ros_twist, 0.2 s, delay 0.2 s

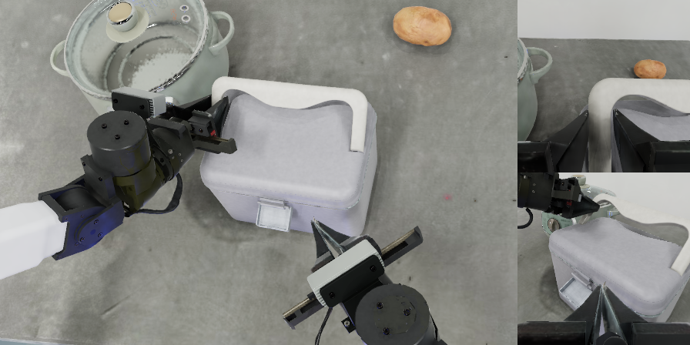R 241 -85 184, 76 60 -25, 62 -78 0, 0. L 413 70 176, 87 -35 -36, -29 -94 20, 19. Camera 15 -194 818, 41 26 -88, 14 -96 -22

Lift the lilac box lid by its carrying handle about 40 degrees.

right_twist: {linear: {x: 0.000, y: 0.000, z: 0.000}, angular: {x: 0.00, y: 0.00, z: 0.00}}
right_gripper: {position: 0.000}
left_twist: {linear: {x: 0.041, y: -0.006, z: 0.036}, angular: {x: 0.07, y: 0.71, z: 0.01}}
left_gripper: {position: 0.000}
